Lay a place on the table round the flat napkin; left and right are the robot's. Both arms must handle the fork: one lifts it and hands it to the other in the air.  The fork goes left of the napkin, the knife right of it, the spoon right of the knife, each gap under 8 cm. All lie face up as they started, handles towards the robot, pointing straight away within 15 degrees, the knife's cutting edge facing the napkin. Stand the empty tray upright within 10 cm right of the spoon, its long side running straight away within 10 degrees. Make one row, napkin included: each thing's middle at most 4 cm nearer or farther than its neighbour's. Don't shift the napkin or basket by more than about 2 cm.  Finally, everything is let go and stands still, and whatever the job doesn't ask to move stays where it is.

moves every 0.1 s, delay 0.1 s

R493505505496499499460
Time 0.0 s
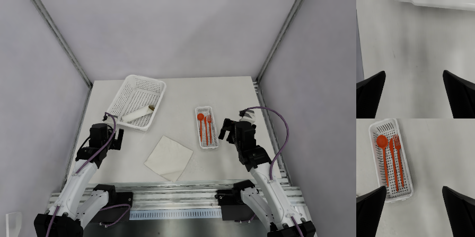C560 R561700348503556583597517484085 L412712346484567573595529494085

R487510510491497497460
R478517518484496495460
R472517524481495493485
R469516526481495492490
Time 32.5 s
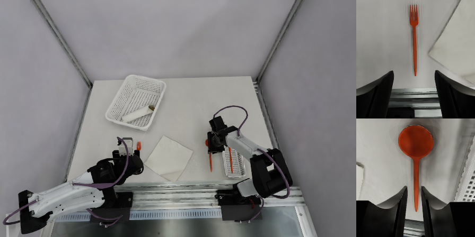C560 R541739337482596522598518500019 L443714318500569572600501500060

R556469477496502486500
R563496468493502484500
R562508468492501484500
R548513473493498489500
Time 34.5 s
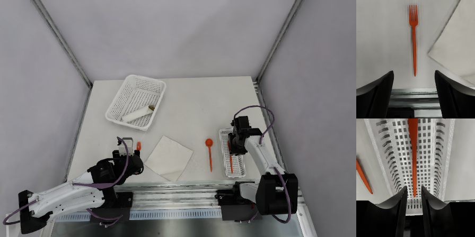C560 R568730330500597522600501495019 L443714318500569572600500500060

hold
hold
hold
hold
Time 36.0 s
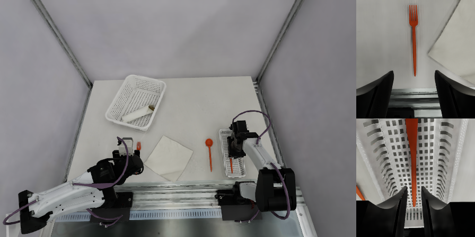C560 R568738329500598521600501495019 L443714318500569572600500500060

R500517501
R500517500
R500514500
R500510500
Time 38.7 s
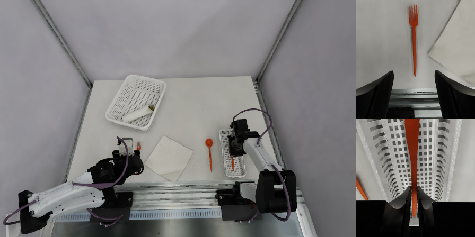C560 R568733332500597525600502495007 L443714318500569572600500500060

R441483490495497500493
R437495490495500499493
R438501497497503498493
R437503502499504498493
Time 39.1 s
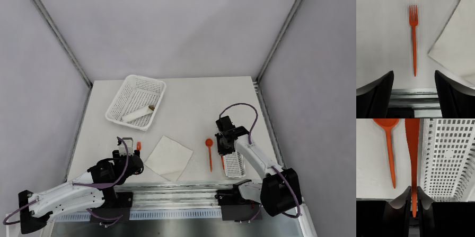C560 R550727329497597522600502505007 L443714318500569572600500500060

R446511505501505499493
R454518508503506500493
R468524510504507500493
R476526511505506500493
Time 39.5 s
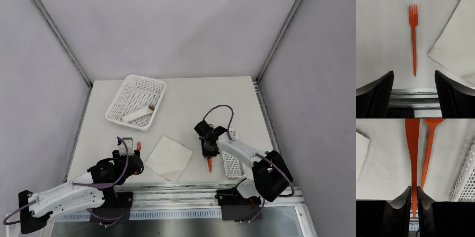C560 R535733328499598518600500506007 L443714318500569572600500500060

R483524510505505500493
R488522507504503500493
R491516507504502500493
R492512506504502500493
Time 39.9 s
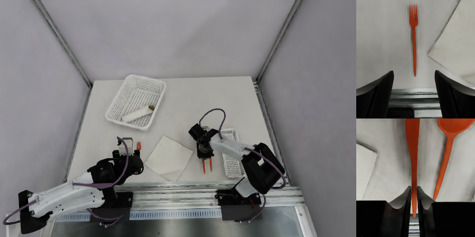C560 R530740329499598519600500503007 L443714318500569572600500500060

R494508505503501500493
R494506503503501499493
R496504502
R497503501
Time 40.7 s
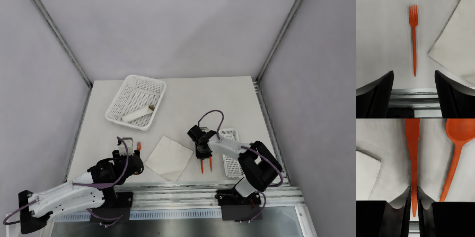C560 R529743330498598522600501502007 L443714318500569572600500500060

hold
hold
hold
hold
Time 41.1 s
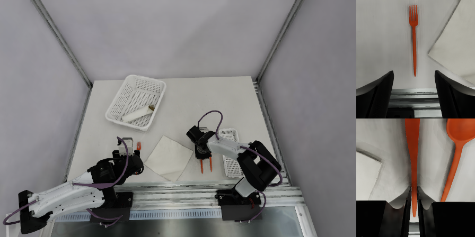C560 R529744330500597523600500502007 L443714318500569572600500500060

hold
R499499500500500501514
R499499500500500501513
R499499500500500501512
R500498500
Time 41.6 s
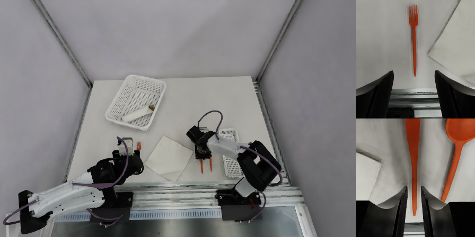C560 R529744330500597523600500502019 L443714318500569572600500500060

R500487500
R500477500
R499460501500500500540
R498445504500500501540
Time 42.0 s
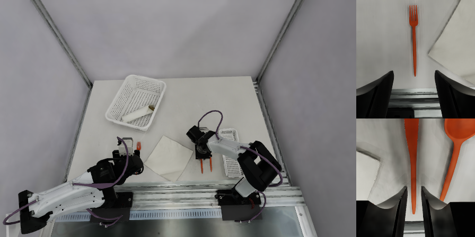C560 R529743329500598522600499502019 L443714318500569572600500500060

R500437505500500501528
R504438502
R509451496496499498500
R510463494495499497500
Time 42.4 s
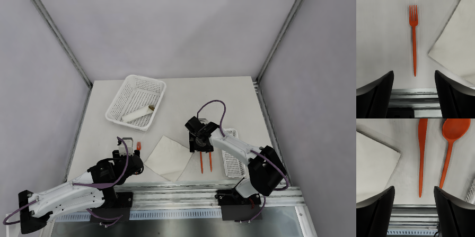C560 R525727334497596526600503502059 L443714318500569572600500500060

R512478492495499497500
R511486493496499498500
R509491494497499499500
R507492497
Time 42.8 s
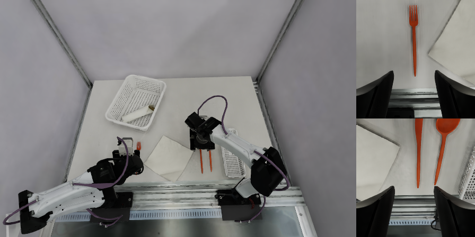C560 R526719333499597523600500501059 L443714318500569572600500500060

R505492498
R504492499
R502492499
R500493500
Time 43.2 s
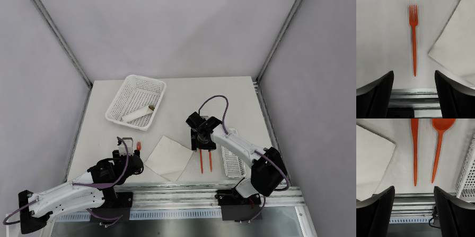C560 R528719332500598522600499501059 L443714318500569572600500500060

R500496500
hold
hold
hold
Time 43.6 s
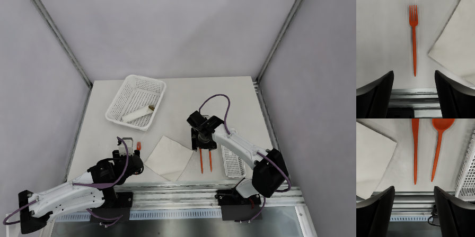C560 R528717332499598522600501502059 L443714318500569572600500500060

hold
hold
hold
hold
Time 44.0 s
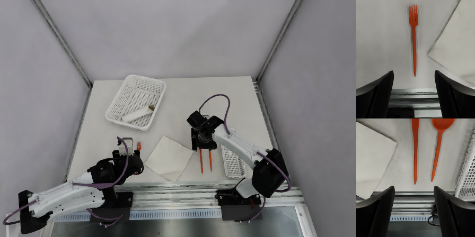C560 R528717332499598522600501502059 L443714318500569572600500500060

hold
hold
hold
hold
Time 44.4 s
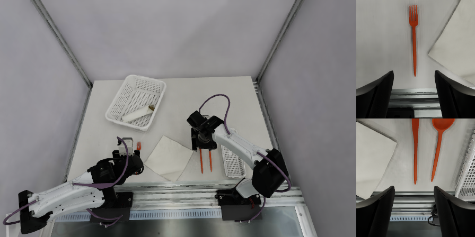C560 R528717332499598522600501502059 L443714318500569572600500500060

hold
hold
hold
hold
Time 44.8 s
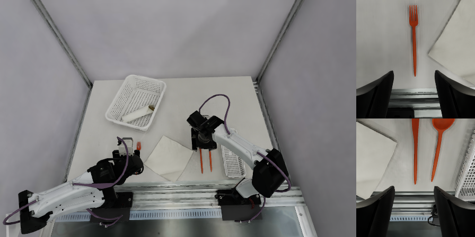C560 R528717332499598522600501502059 L443714318500569572600500500060

done
